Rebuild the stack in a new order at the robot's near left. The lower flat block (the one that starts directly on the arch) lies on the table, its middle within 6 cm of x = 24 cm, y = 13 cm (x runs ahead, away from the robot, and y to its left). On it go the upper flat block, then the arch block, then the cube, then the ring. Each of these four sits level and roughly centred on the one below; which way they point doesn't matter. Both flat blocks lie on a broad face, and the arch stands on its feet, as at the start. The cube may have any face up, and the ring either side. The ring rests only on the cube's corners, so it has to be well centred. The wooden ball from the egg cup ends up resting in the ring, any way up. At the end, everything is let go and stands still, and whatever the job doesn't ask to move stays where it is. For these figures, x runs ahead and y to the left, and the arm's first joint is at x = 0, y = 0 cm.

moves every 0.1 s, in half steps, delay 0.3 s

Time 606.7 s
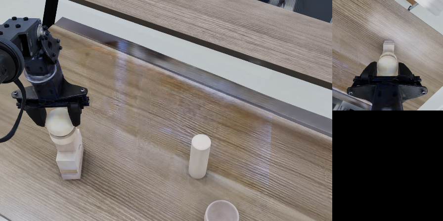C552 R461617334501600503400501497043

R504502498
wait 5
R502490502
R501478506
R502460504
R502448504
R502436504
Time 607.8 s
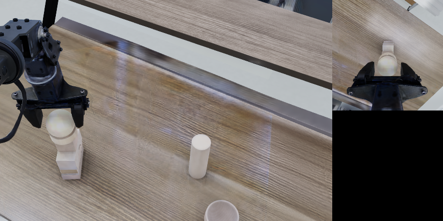C552 R461617333501600501400501497051

R504430504
R502438504
R502454502
R502474500
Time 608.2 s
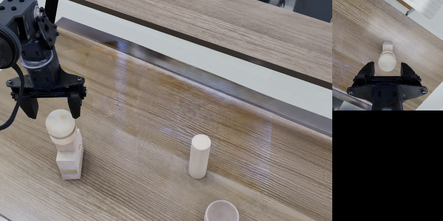C552 R461608334500600499400500497051

R502484500
R502488500
R502488500
R502488500
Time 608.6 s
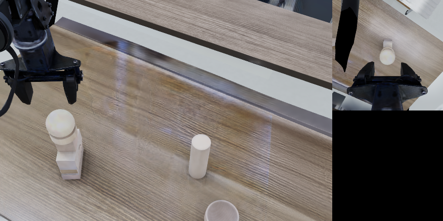C552 R461603334500600499400500497051

R502492500
R502496500
hold
hold
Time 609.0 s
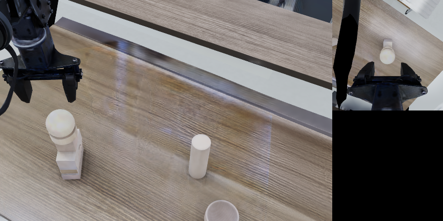C552 R461602334500600500400500497051

hold
hold
hold
hold
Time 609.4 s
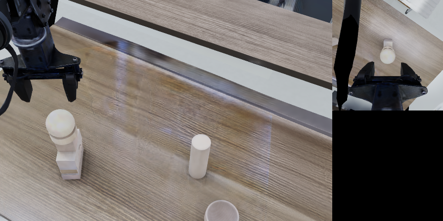C552 R461602334500600501400500497051

hold
hold
hold
hold
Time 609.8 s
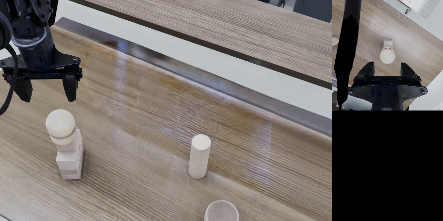C552 R461602334500600501400500497051

hold
hold
hold
hold
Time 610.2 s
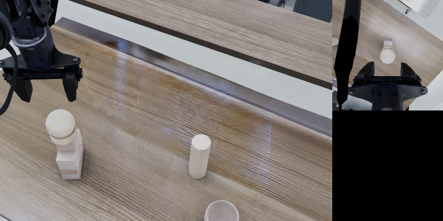C552 R461602334500600501400500497051

done
